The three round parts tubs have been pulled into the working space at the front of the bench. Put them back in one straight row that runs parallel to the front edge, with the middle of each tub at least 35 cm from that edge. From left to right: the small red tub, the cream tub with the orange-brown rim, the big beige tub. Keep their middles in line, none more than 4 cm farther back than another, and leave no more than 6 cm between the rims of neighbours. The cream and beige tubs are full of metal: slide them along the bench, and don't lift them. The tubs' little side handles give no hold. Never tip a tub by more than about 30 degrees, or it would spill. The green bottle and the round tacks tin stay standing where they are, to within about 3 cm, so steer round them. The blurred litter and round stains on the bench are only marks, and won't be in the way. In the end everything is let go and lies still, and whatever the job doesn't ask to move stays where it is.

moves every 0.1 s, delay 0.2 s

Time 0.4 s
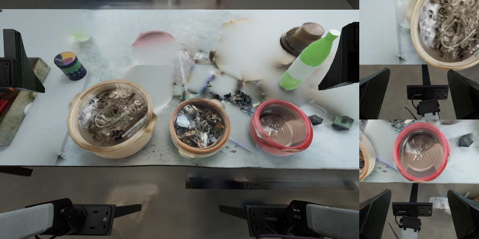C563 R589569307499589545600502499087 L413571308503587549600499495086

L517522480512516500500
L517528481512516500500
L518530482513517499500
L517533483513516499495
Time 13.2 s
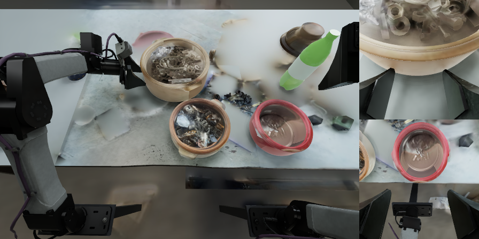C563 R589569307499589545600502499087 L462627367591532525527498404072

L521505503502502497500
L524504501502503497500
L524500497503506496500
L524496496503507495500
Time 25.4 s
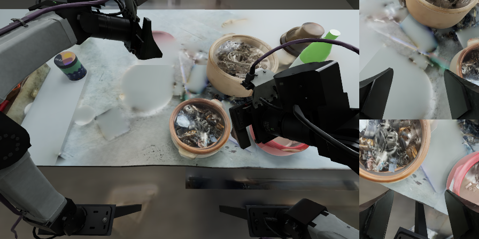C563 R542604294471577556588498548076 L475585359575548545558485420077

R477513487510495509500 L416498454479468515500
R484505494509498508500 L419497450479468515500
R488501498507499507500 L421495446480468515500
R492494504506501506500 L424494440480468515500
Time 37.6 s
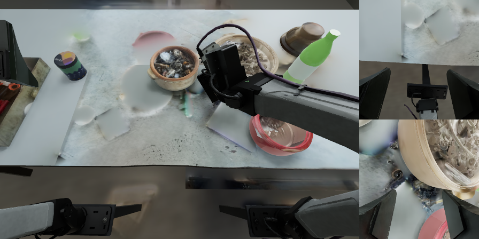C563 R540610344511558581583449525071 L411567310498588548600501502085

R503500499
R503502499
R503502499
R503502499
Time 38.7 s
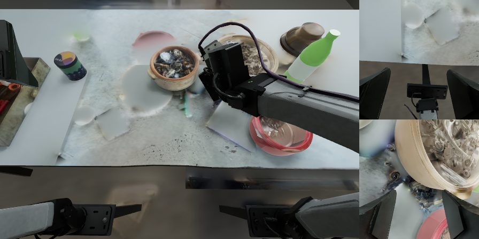C563 R541609344511556582583449524071 L411567310498588548600501502085

hold
hold
hold
R502503487494497497500
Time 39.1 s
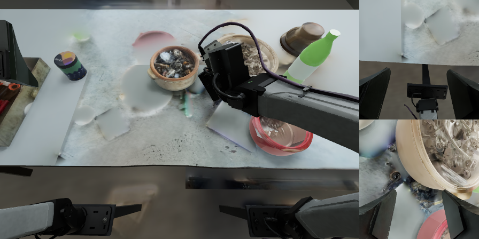C563 R541609344510556582583450525071 L411567310498588548600501502085

R505506474489493493500
R519503464483490489500
R532502458478488485500
R551501460473486482500
R566502462469485480500
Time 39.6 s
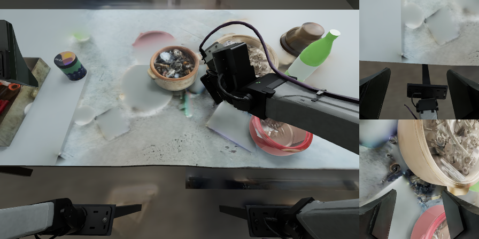C563 R543607339507560579579448532071 L411567310498588548600501502085

R573508460464482481500
R571509459462479484500
R565513456460476492500
R560516453458474498500
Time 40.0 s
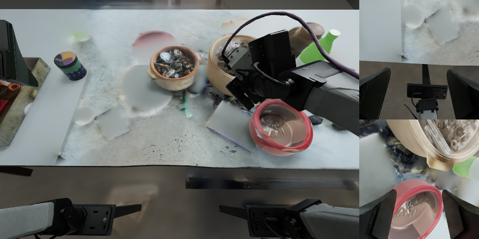C563 R565606331511577563567447552071 L411567310498588548600501502085

R552515449461473506500
R543514448464473512500
R532515448469474519500
R524514449473475524500
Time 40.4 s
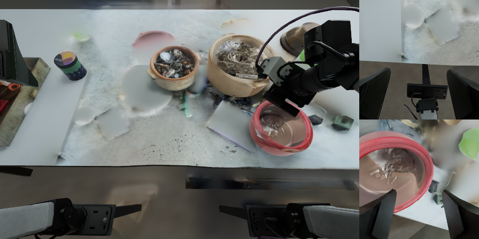C563 R592607319505593536555467577071 L411567310498588548600501502085

R518510453481478528500
R514507457487481530500
R509506464493486530500
R504506470496489529500
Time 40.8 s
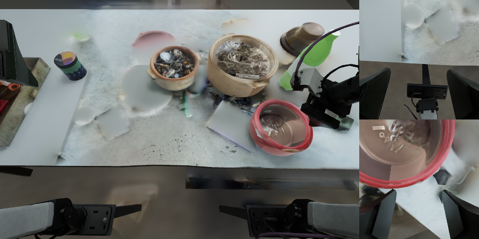C563 R606609309486596523548486587071 L411567310498588548600501502085

R497510474497492526500
R493514476497495524500
R488515482496496519500
R485518486495497517500
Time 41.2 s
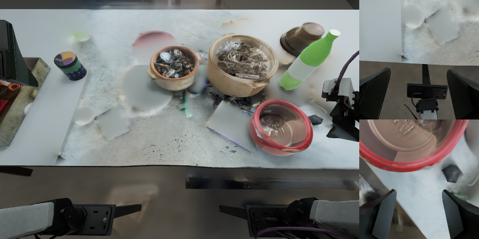C563 R615610302468592523544493589071 L411567310498588548600501502085

R480516487494497515500
R480513489493498514500
R485508490493500510500
R488505492493501508500
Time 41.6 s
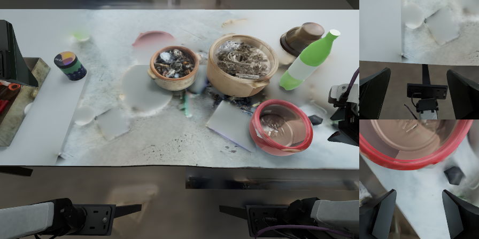C563 R616613300462589525542493590071 L411567310498588548600501502085

R488505491493501508500
R488505491493501508500
R488505491493501508500
R488505491493501508500
R488505491493501508500
R488505492493501507500
R488504492493500507500
R489502493494501506500
R491501493495501506500
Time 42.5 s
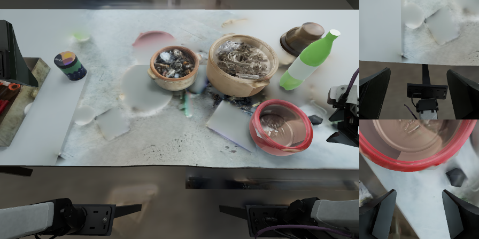C563 R615614300461589523542495591071 L411567310498588548600501502085

R491500493495501505500
R491500494496501505500
R491500494496500505500
R491500494496501505500
R491500494496500505500
R491500494496500505500
R491500494496500505500
R491500495496500505500
R491500495496500505500
R493500496497500504500
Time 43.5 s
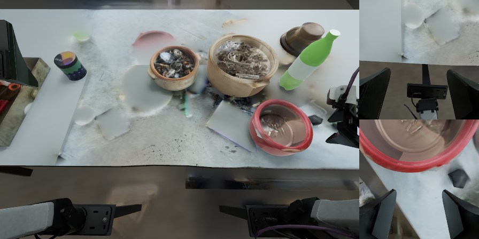C563 R615614299460589522542496591071 L411567310498588548600501502085

R494499497498501503500
R494499497498501503500
R494499498498500503500
R494499498498501503500
R494499497498501503500
R495499497498501503500
R495499497498501503500
R494499498498500503500
R494499498498500503500
R494499498498500503500
R502509503500500501500
R509519509503499498500
R508535507502501499500
R507547504501503500500
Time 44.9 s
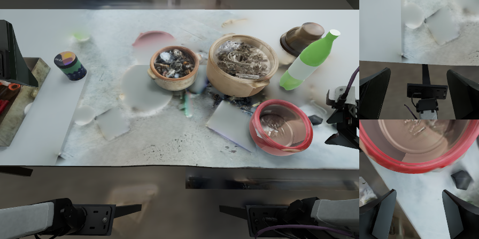C563 R615616299459589521542499591071 L411567310498588548600501502085

R493549503499503502500
R483546506499502503500
R479525512503501502500
R477508518506500501500
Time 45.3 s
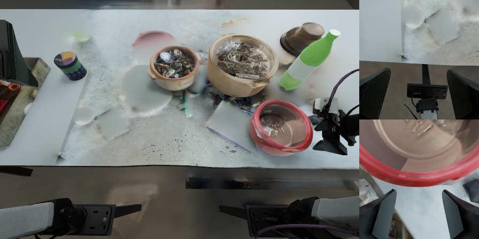C563 R613628297456588518543504590071 L411567310498588548600501502085

R481498518506499502500
R478496514504497504500
R478496514503496504500
R479497516502494503500
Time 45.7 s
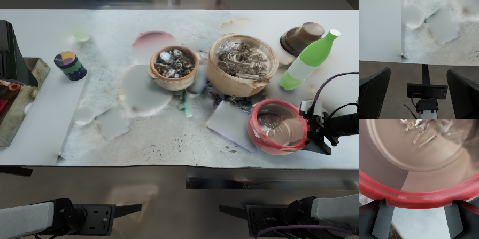C563 R607633299454587518543504590071 L411567310498588548600501502085

R476498519502493503500
R475498521502491502500
R471499523503490502500
R468499525503489502500
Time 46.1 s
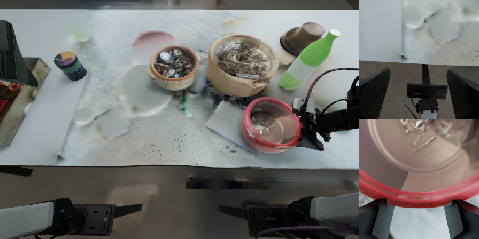C563 R601632303451586515535504593071 L411567310498588548600501502085

R463499526503489502500
R459498527503489502500
R453498526503490502500
R449498525504491502500
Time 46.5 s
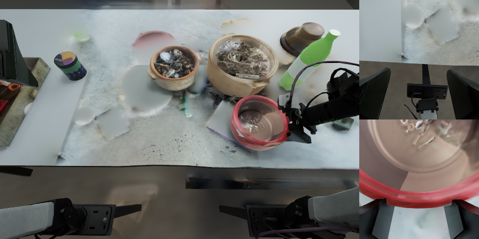C563 R590633308449586508523504597071 L411567310498588548600501502085

R445498524504492503500
R442497523504494503500
R439497519503496504500
R437497517503498505500
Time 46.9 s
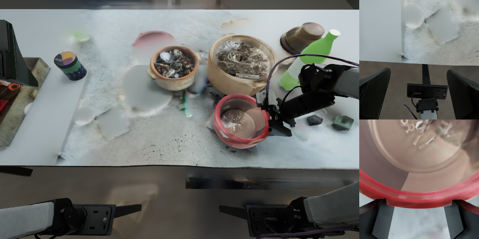C563 R574633313448585502511504599071 L411567310498588548600501502085

R435496515503500505500
R434495513504502506500
R434494512505506505500
R435493511506509505500
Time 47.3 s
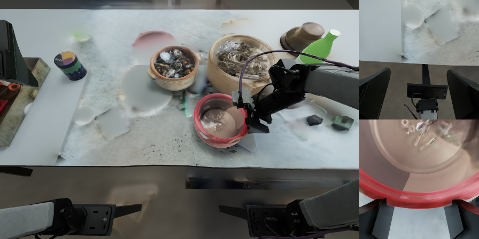C563 R555632314447585499505505600071 L411567310498588548600501502085

R436493511506512504500
R436490513508514504500
R435489514509516505500
R434490515509519506500
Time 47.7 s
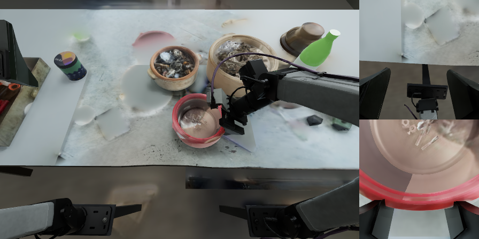C563 R538633313446584500510507599071 L411567310498588548600501502085

R434491516510521507500
R432491517510523508500
R432488521511524510500
R431485524511525512500
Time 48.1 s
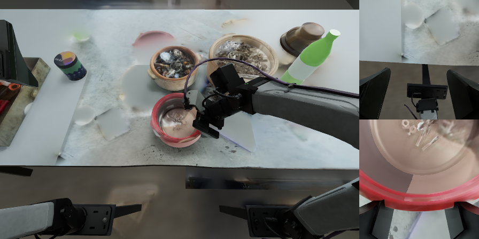C563 R518633311445583507522506597071 L411567310498588548600501502085

R435486525511526512500
R437485527512527512500
R438481529513527513500
R438478530514527514500
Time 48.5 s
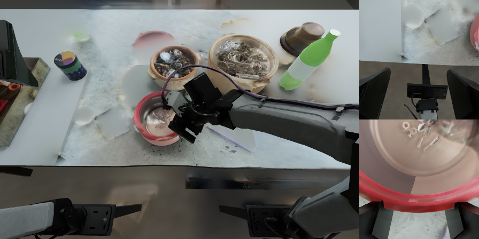C563 R502634309445581519539505592071 L411567310498588548600501502085

R442477531514527514500
R445477531514527514500
R449477532515527513500
R451476532515527513500
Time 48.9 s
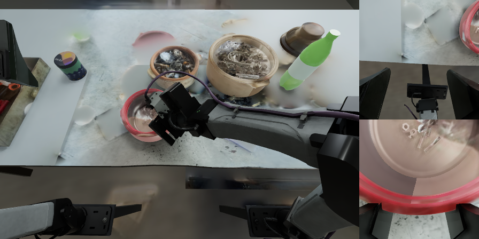C563 R486635310448579534558503581071 L411567310498588548600501502085

R455479531514528511500
R458482529514528509500
R463485528513528507500
R468489526513528505500
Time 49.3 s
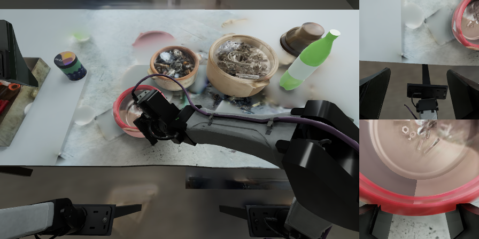C563 R475635313455575548573501568071 L411567310498588548600501502085

R469488527513527505500
R468488529514526506500
R467485532515523507500
R466484534516521508500
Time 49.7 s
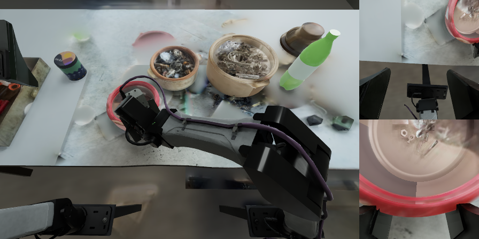C563 R465636316465572560585497553071 L411567310498588548600501502085

R466477544519517510500
R467472552522513512500
R471471556523510512500
R473469558524508513500
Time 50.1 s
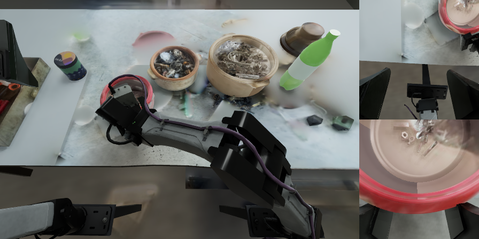C563 R457636323470566569590496543071 L411567310498588548600501502085

R477470563524508513500
R482471567524508513500
R487473567524507513500
R490473565523506512500
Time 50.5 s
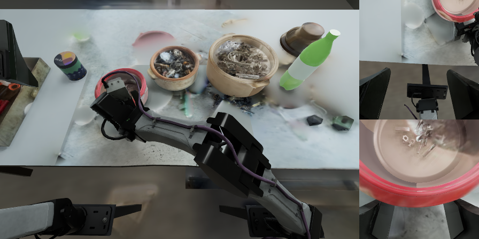C563 R449636333468556577591496541071 L411567310498588548600501502085

R492474562522506512500
R493474560522505512500
R494475554520504511500
R494476549518503511500
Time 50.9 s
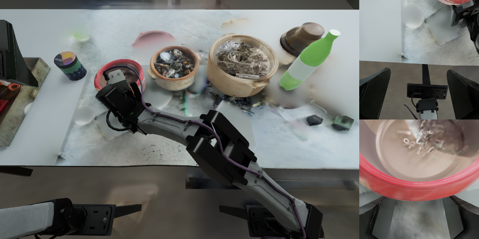C563 R445636348466543583592496540071 L411567310498588548600501502085

R495476542516503510500
R496478538515503510500
R498478529513504509500
R499478523511504509500
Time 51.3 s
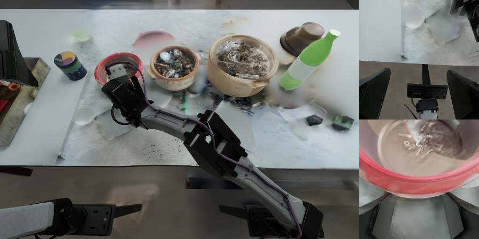C563 R444636357464535586591496540071 L411567310498588548600501502085

R495479514510503509500
R491481508509501509500
R494477503509503509500
R497473498509504509500
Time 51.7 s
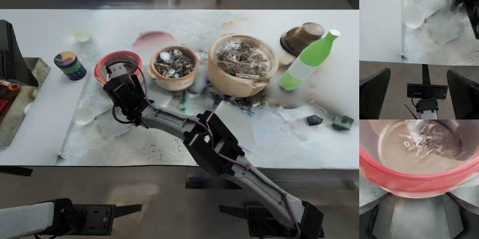C563 R443636358463534587591496540071 L411567310498588548600501502085

R505463491508505508500
R513453484507506505500
R513450486506506504516
R507448492508505506516
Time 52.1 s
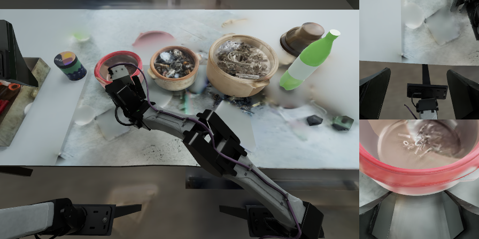C563 R446636356464533587592496540071 L411567310498588548600501502085

R501449500509505508511
R501452504509506509500
R500459506508505507500
R501465506507505506500
